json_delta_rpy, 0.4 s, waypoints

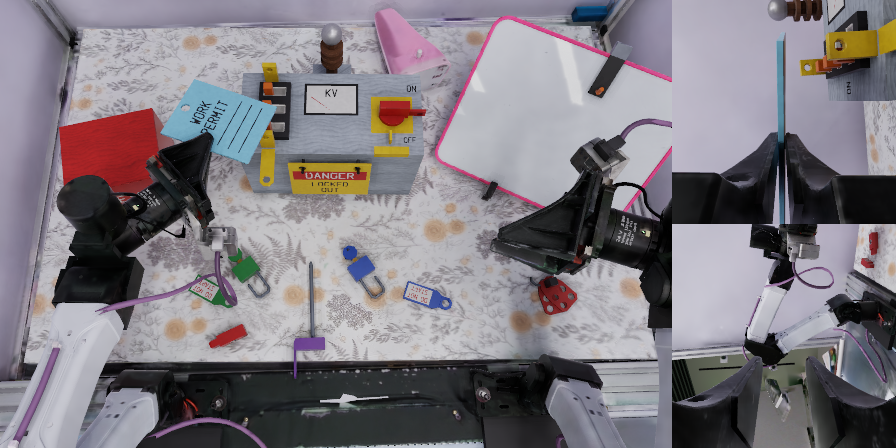R 178 -172 359, 37 92 -11, -1 -11 -99, 33. L 346 195 269, 65 -74 -15, -13 9 -99, 4. Camera 22 27 893, 31 -1 -95, -3 -100 0

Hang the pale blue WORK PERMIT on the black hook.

{"right": {"position": {"x": 7.0, "y": -2.9, "z": -8.7}, "rotation": {"roll": 0.1, "pitch": 0.1, "yaw": 0.4}}, "left": {"position": {"x": -48.5, "y": -167.9, "z": 51.8}, "rotation": {"roll": -6.2, "pitch": -7.5, "yaw": -28.4}, "grip": 0.00}}
